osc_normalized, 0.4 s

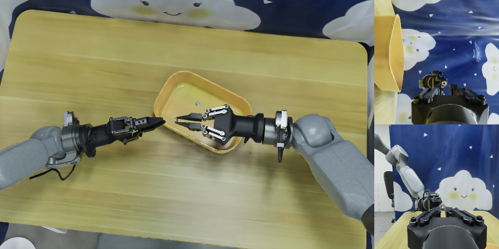R 471 15 189, -1 100 -2, 100 1 1, 12. L 466 62 182, 27 -93 24, 0 25 97, 20. Camera 114 -41 1333, 29 3 -96, 11 -99 0

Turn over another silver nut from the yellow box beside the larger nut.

[-0.006, 0.012, 0.028, 0.050, 0.009, 0.000, 0.85, -0.001, -0.042, 0.011, 0.000, 0.000, 0.000, 0.54]
